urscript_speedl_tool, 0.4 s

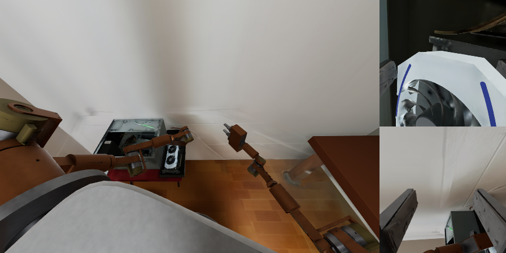R 210 642 552, -46 10 88, 8 99 -7, 44. L -169 871 569, -40 91 14, 91 38 13, 78. Base. Head 23 49. Camera 919, -3 75 67, 100 4 0

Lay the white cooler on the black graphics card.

speedl(in_tool([0.000, 0.000, 0.000, 0.00, 0.00, 0.00]), a=5) # right
rq_move(121) # right
speedl(in_tool([-0.007, 0.012, 0.009, -0.01, 0.00, 0.02]), a=5) # left
rq_move(144) # left
set_base([0.000, 0.000, 0.000])
set_head([0.00, 0.00])
